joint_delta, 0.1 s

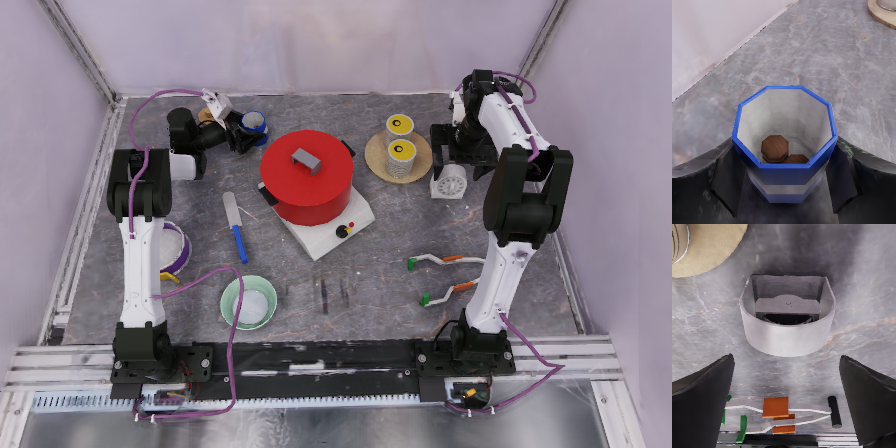R joints -5 120 101 -62 0 -2, 407 -338 96, 16 1 -99, -4 -100 -2, 87. L joints 0 152 97 52 60 4, 602 156 44, 49 -87 0, -87 -49 -1, 60. Camera -150 -31 903, 47 -2 -88, -2 -100 1

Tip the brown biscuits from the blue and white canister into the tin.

R500500500500500500501 L501448485438495508459
